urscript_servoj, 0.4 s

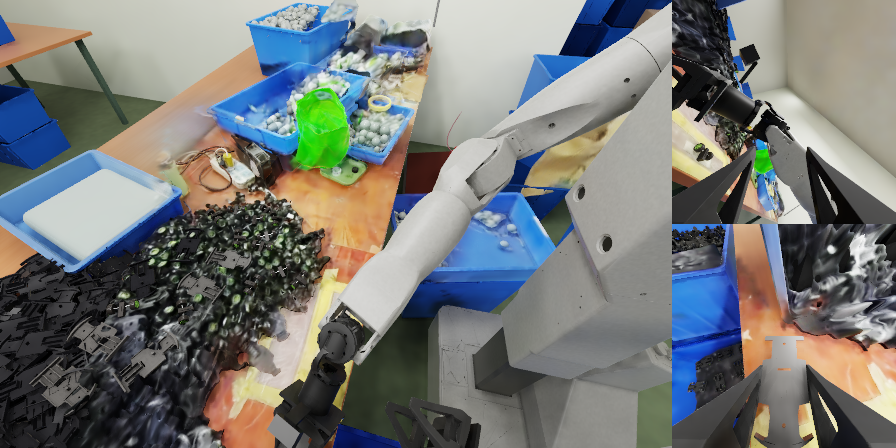R joints -47 8 79 50 -41 -23 11, 565 400 52, 25 74 -62, 94 -35 -4, 50. L joints -30 6 18 -103 83 29 47, 403 321 168, 86 -34 39, -43 -5 90, 60. Camera 480 431 676, 15 -65 -74, -97 -22 0
servoj([-0.8150, 0.1318, 1.3859, 0.8715, -0.7185, -0.3965, 0.1875]) # right
rq_move(115) # right
servoj([-0.5258, 0.1056, 0.3091, -1.7999, 1.4439, 0.5044, 0.8176]) # left
rq_move(84) # left

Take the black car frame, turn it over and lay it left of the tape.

servoj([-0.8216, 0.2046, 1.4185, 0.7545, -0.6925, -0.3656, 0.1921]) # right
rq_move(133) # right
rq_move(80) # left
